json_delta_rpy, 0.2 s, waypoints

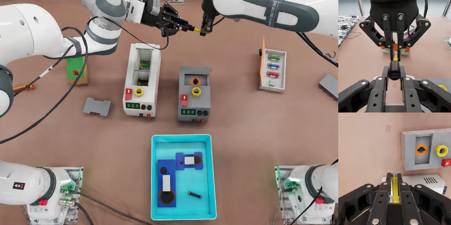R 540 -94 299, -5 14 -99, -99 10 6, 12. L 544 -22 325, -1 -89 -45, -100 1 0, 20. Camera -38 27 1054, 32 1 -95, -1 -100 -1

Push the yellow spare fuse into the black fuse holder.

{"right": {"position": {"x": 0.6, "y": 11.9, "z": 3.9}, "rotation": {"roll": 0.9, "pitch": -2.0, "yaw": 4.0}, "grip": 0.01}, "left": {"rotation": {"roll": 0.0, "pitch": 0.0, "yaw": 0.1}, "grip": 0.00}}
